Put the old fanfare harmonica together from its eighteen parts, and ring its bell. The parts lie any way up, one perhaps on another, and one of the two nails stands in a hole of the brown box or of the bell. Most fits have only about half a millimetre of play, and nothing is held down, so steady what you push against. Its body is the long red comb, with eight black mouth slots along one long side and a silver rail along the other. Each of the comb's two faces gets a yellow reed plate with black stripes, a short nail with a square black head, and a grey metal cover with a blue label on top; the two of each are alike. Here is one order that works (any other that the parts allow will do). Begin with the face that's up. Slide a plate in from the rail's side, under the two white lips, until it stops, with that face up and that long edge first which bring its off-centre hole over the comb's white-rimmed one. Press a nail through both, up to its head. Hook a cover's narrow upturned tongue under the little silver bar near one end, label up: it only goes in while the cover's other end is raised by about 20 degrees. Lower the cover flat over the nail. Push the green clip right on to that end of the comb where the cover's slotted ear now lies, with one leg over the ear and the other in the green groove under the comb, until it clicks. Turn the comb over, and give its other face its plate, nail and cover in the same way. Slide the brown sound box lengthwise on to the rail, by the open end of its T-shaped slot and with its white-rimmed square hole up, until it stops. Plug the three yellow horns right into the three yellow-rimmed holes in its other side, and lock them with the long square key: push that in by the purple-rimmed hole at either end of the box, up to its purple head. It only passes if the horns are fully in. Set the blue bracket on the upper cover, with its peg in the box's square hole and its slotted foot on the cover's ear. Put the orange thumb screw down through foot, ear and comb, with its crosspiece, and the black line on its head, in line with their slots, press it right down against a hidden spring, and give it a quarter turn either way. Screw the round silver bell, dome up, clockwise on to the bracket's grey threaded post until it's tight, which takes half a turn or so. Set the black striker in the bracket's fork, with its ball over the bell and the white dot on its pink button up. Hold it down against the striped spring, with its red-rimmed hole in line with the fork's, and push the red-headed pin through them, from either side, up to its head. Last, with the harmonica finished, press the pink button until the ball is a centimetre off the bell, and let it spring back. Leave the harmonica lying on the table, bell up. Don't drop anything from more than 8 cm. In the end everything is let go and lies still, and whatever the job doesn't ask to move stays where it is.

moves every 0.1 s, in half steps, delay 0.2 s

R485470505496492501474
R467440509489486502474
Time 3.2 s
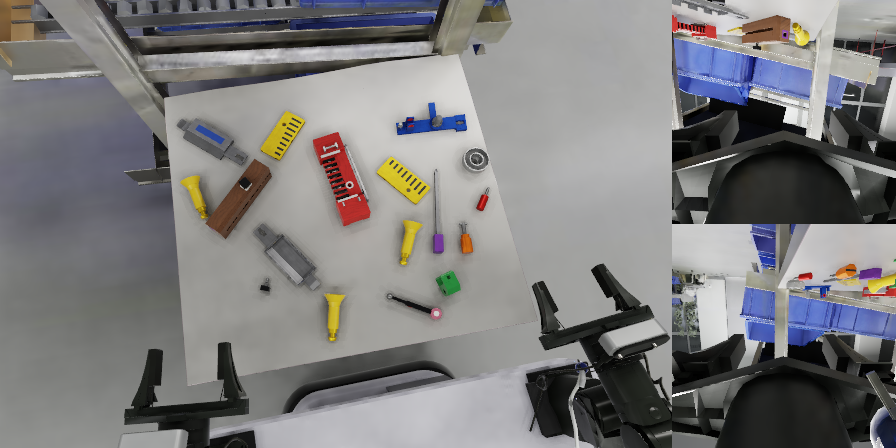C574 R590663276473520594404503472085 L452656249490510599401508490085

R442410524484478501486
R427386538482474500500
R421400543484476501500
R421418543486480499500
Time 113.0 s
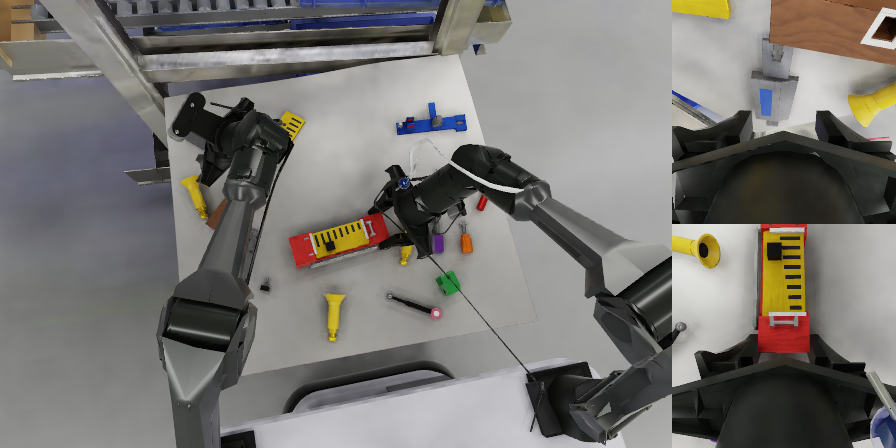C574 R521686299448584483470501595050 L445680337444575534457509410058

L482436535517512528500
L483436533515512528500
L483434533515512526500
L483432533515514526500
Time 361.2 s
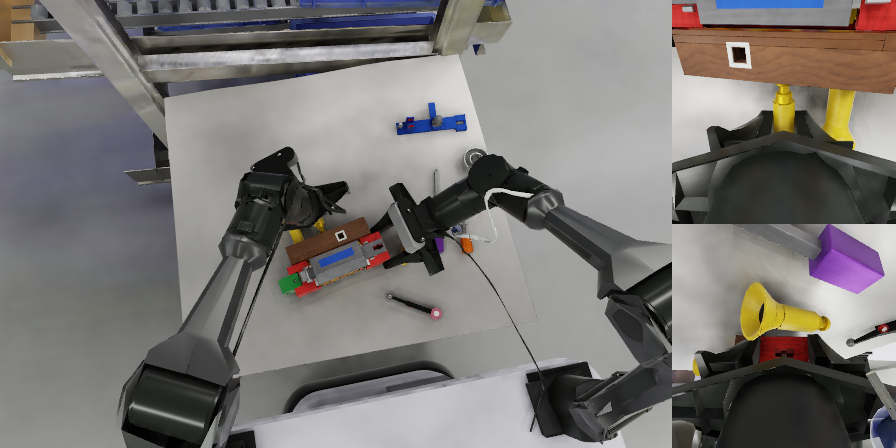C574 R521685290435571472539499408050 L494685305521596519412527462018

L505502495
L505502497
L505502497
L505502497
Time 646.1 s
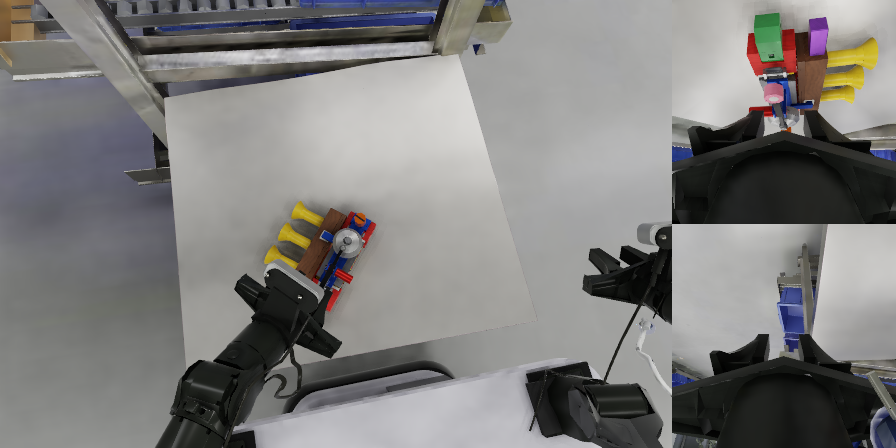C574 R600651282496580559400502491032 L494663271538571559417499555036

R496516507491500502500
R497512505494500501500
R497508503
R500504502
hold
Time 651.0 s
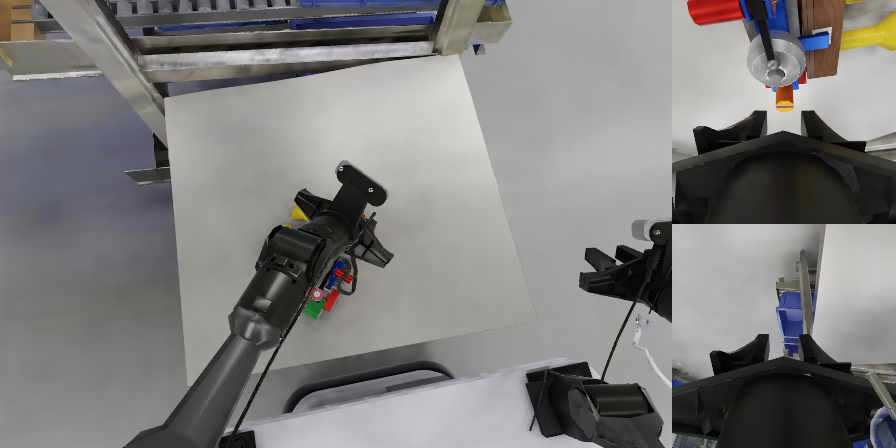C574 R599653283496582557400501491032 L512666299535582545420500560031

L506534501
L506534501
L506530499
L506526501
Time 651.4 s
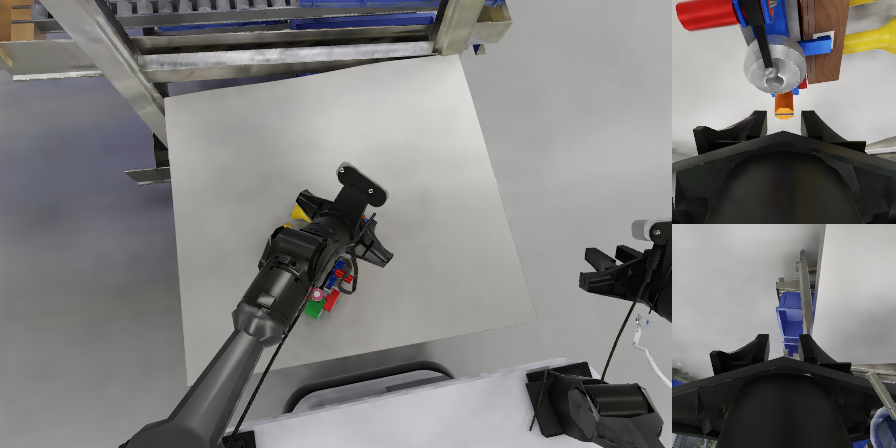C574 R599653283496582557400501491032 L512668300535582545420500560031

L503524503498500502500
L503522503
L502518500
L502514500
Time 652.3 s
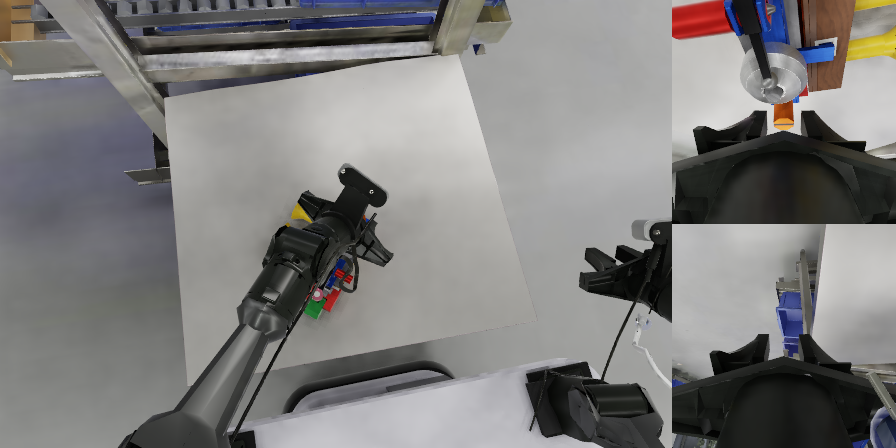C574 R599653283496582557400501491032 L513671300534582545420500560031

L501508496
L500504498
hold
hold
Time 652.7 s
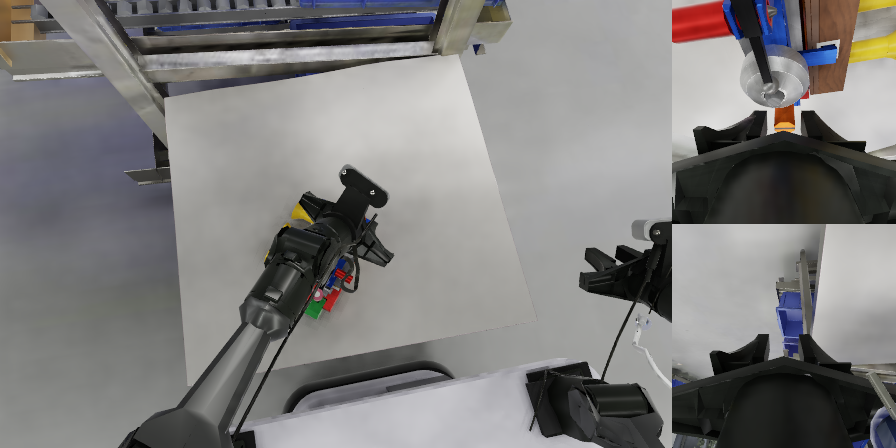C574 R599653283496582557400501491032 L513672300534583545420501560031

hold
L500500500500500500469
L500500500500500500469
L500500500500500500483
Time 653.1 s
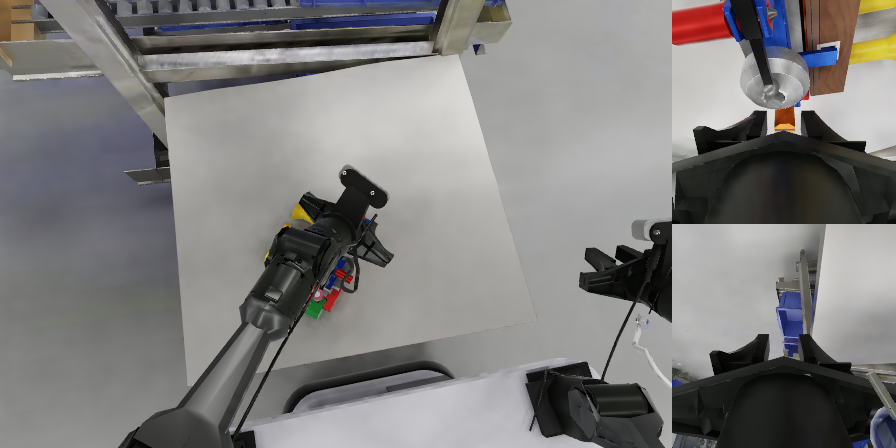C574 R599653283496582557400501491032 L513672300534583544420501560018

L500500500500500500483
L500500500500500500484
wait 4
L500500502495492503490
L499500504491484504490
L501500504487478505490
L501502504484478507490
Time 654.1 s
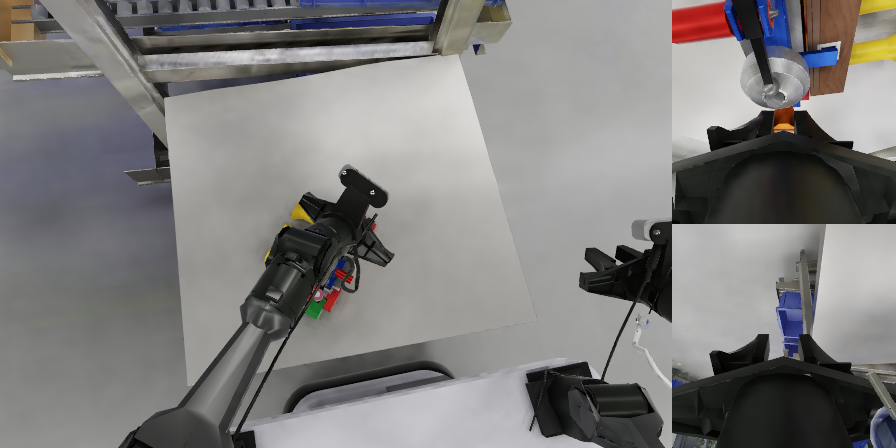C574 R599653283496582557400501491032 L513672300532584544418501558017

L499502506484478507490
L499502504484478507490
L497502503489484506490
L498502502495492505490
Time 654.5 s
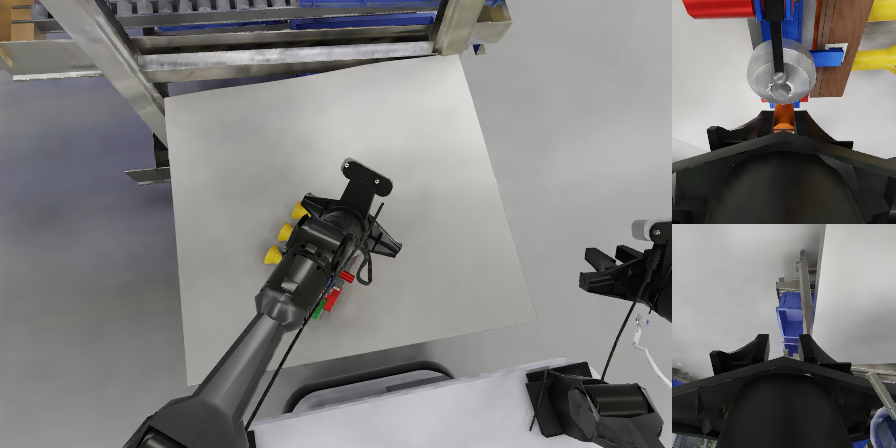C574 R599653283496582557400501491032 L513672301525588541412503547017

hold
hold
hold
L500500500500500502520
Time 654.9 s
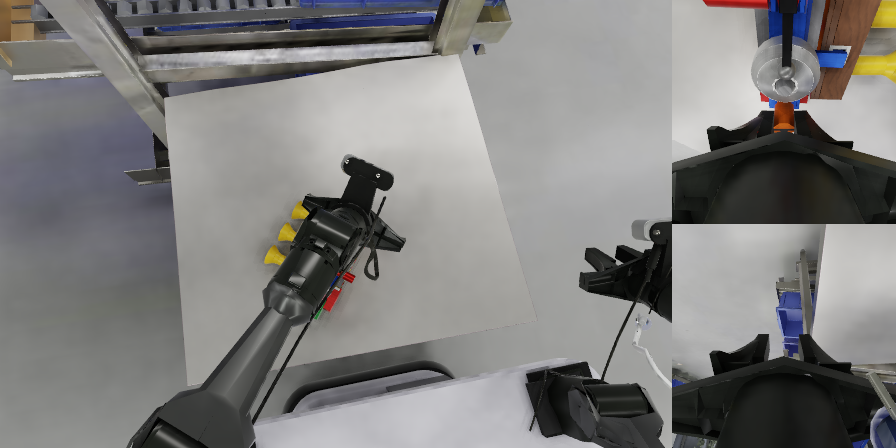C574 R599653283496582557400501491032 L513672301522589540410503544017

L500500500500500500520
L500500500500500500516
L498494502
L498492502
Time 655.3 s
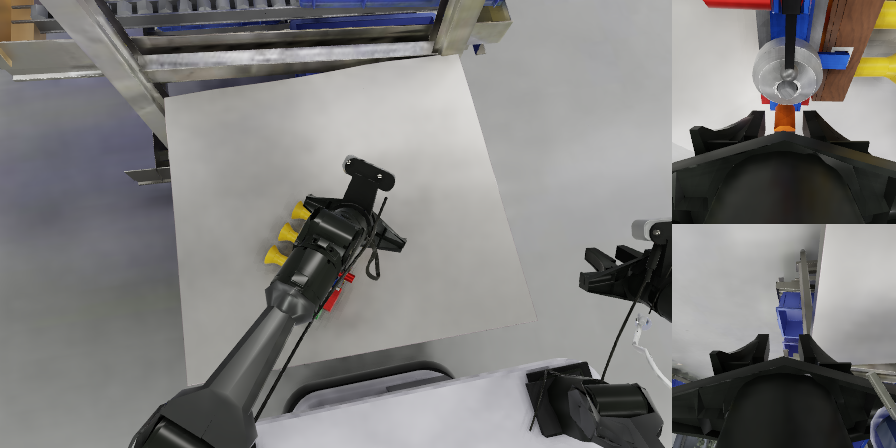C574 R599653283496582557400501491032 L513673301522590539410503544036

L498494502
L498494500
L500494500
L498494502
L498494500
L500496500
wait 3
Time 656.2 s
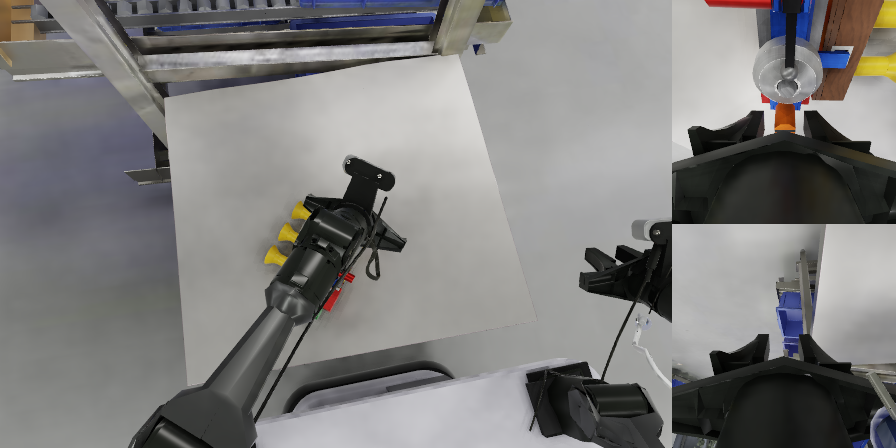C574 R599653283496582557400501491032 L513673301522589539410503544036

L495474495
L492450488
L483440466500496500500
L475444446500494500500
L473464445500494502500
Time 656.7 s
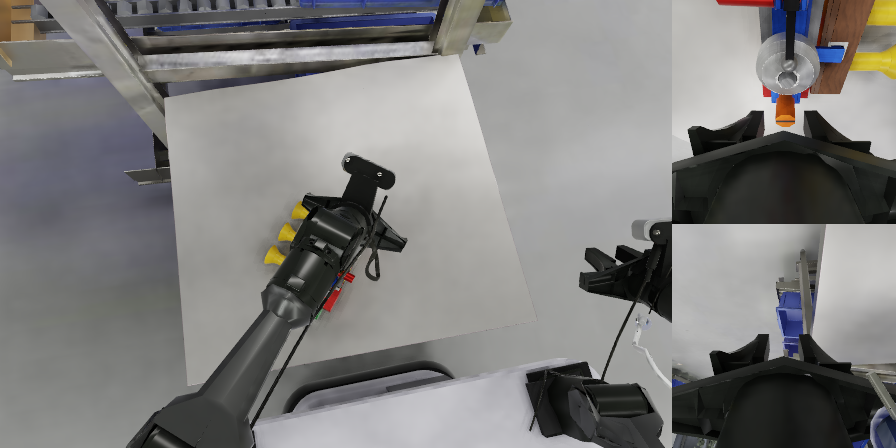C574 R599653283496582557400501491032 L512666299522589540410503544036

L469490434499492504500
L467508425499492506500
L465514425499490504500
L466518431502492502500
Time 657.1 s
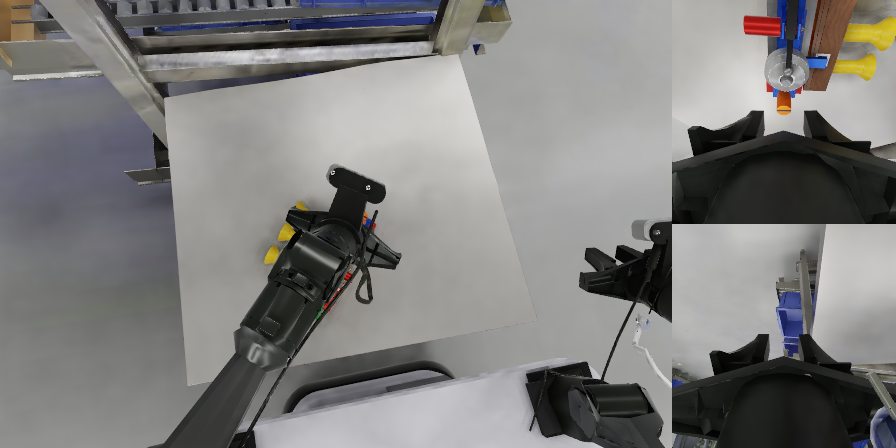C574 R599653283496582557400501491032 L507659289520588542408502540036

L469522442502492502500
L476528452502494502500
L479530463
L487528477
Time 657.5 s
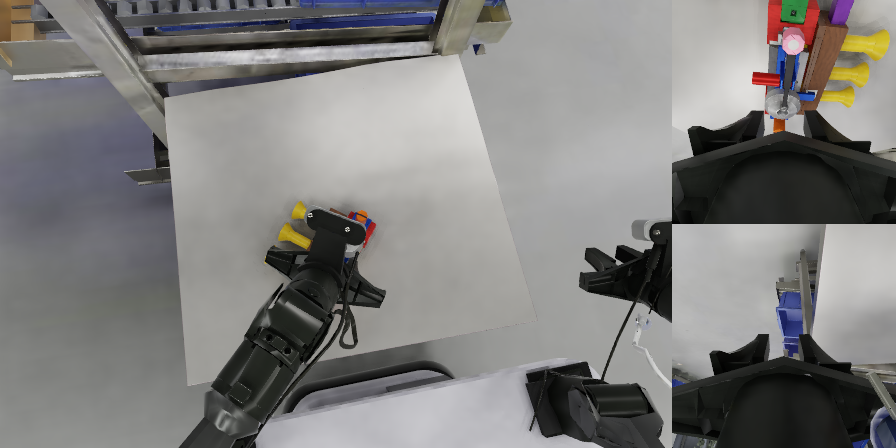C574 R599653283496582557400501491032 L501659278518587545406501535036

L490528481499498504500
L493528484
L493530486
L492530488
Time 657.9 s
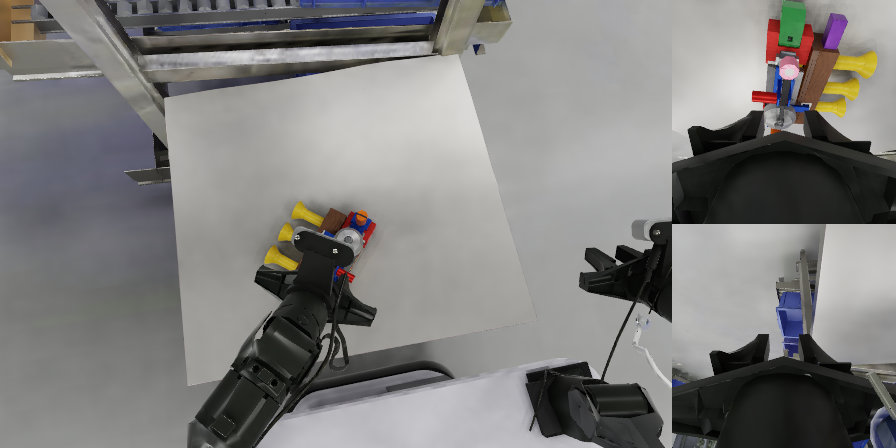C574 R599653283496582557400501491032 L499659273518587547406501533036

L494530489
L494530489497500503500
L494532489
L495530493
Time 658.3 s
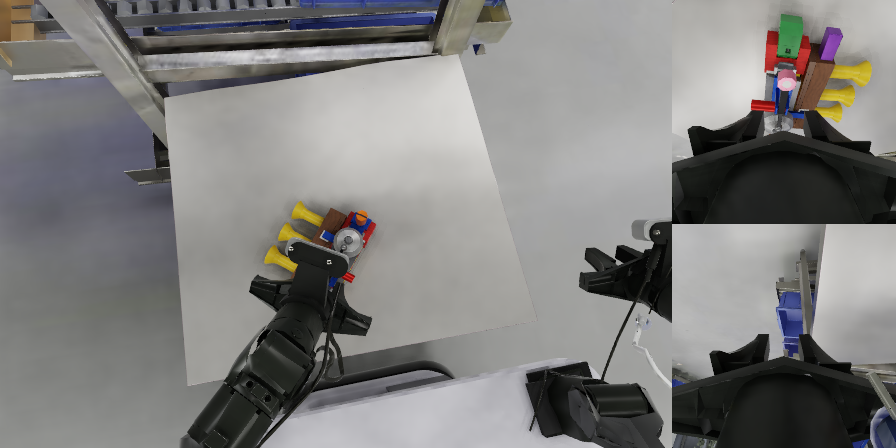C574 R599653283496582557400501491032 L498660271518586547406501533036

L498528498497500505500
L502526502497500505500
L503526503497500505500
L502526502497502505500
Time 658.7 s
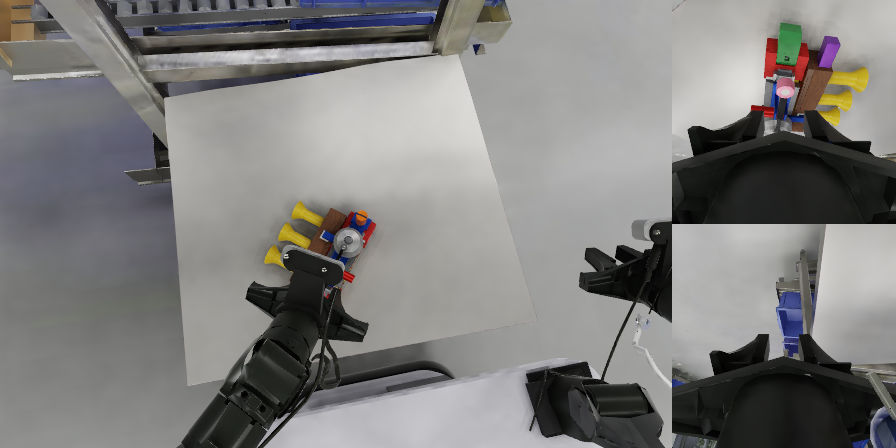C574 R599653283496582557400501491032 L497660270518586548405501532036

L502526502497502505500
L501524504497502505500
L502518502
L502512502
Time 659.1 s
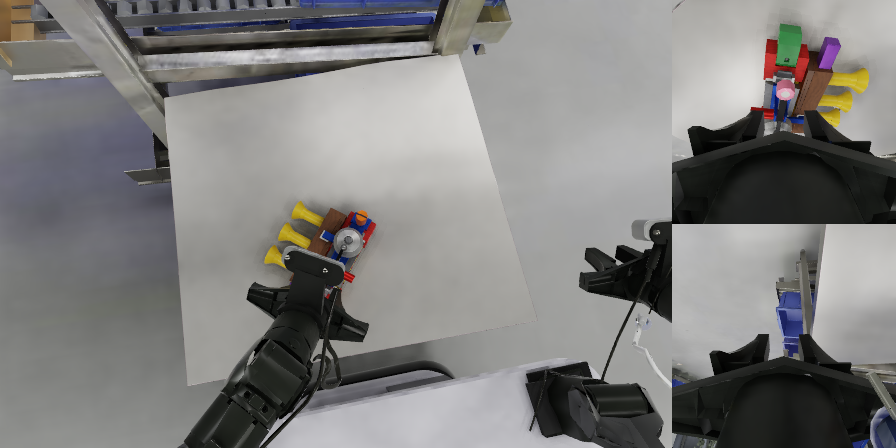C574 R599653283496582557400501491032 L497662270517586548405500533036

L500506500
hold
hold
hold
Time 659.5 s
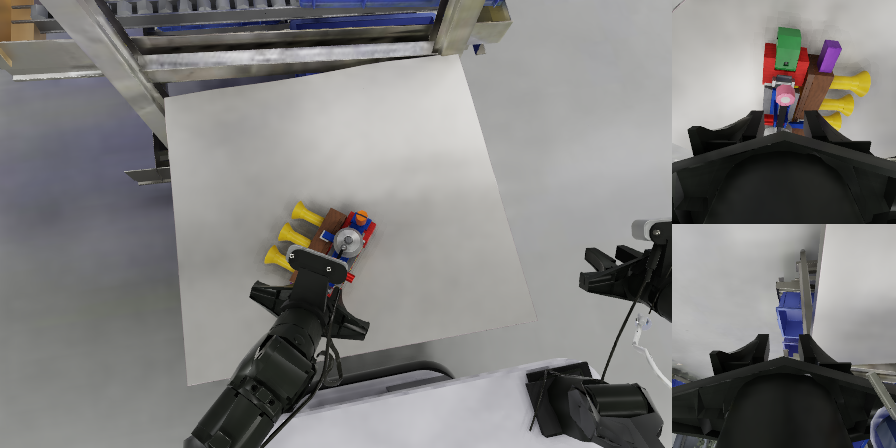C574 R599653283496582557400501491032 L497663270516587547406500533036

hold
L498496500500498498464
L498492500503496497464
L498504500500496498478
L500516500
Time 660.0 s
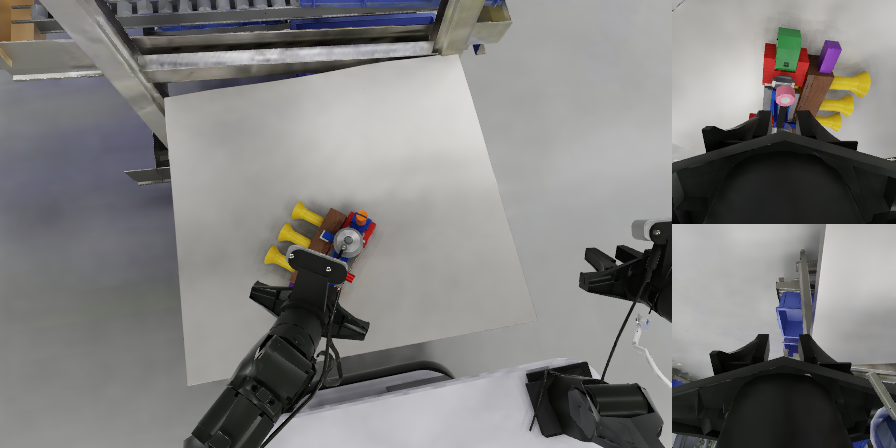C574 R599653283496582557400501491032 L497663270516587547405500532003

L500514500
L502516500
L502516500
L502512498
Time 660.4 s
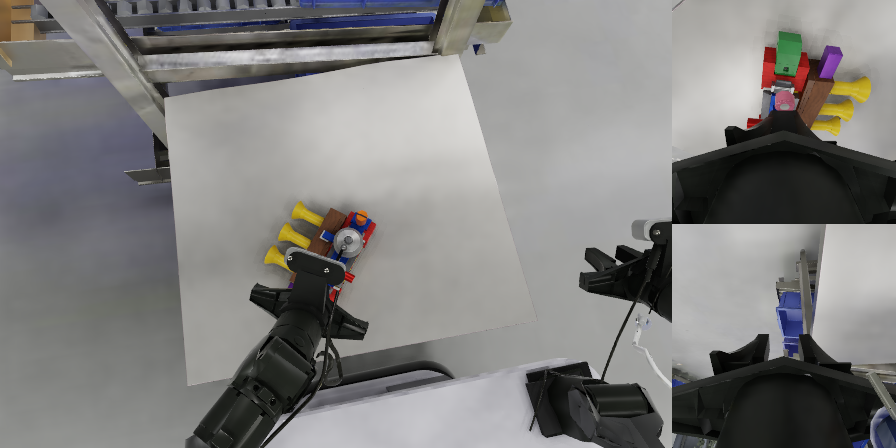C574 R599653283496582557400501491032 L497666270516587547405500531000

L502512498
L502516498498502502500
L502516498
L500518500
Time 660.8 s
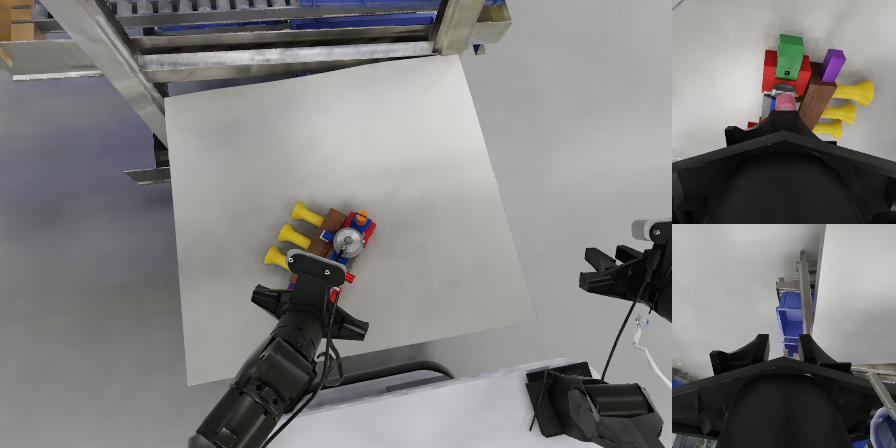C574 R599653283496582557400501491032 L497668270516587548405500531000

L500520500
L500518500500502502500
L498512500
L498508500
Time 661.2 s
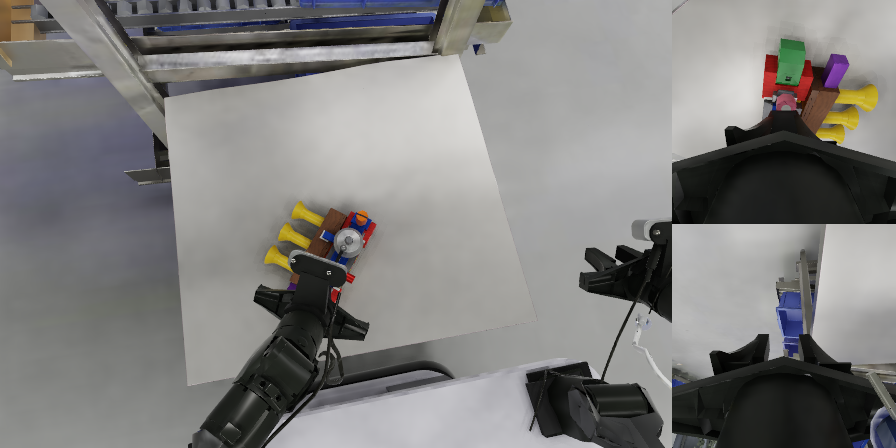C574 R599653283496582557400501491032 L497670270516587547405500532000

L498504500
L498504500
L498504500
L498504500
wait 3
L520502492
L536502485
L545500483
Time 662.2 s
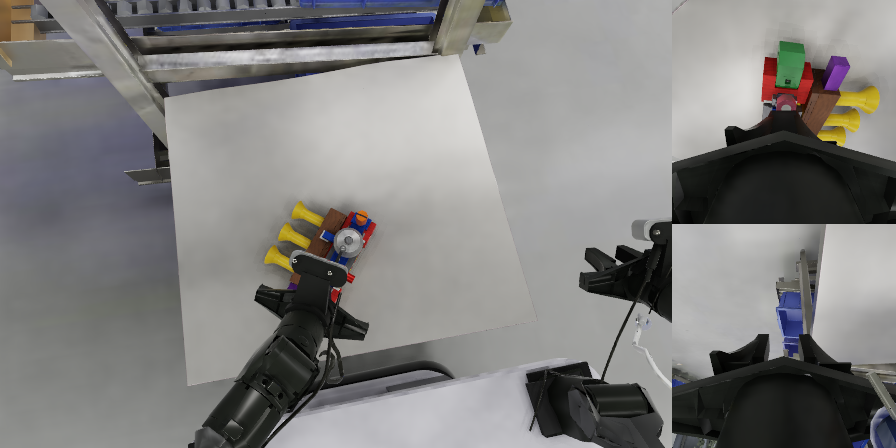C574 R599653283496582557400501491032 L498671270516587547405499533000

L542472484
L542448486
L526452491
L513464497
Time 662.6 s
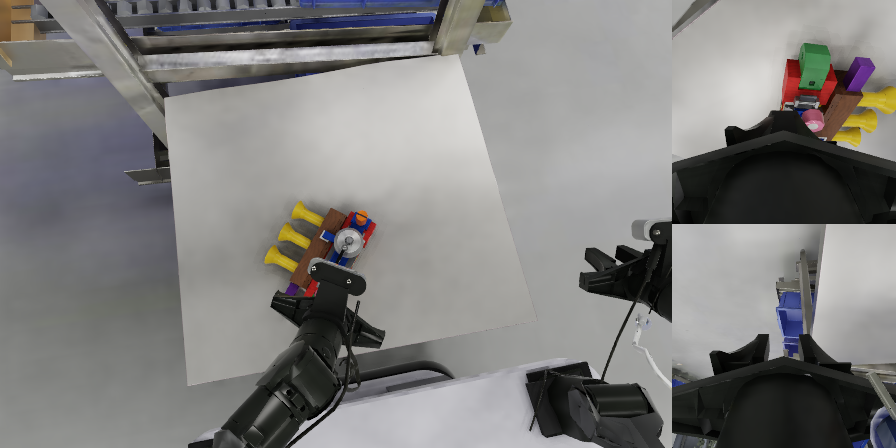C574 R599653283496582557400501491032 L505669267515587546406499533000

L502480500
L500484500
L502486502
L502486502
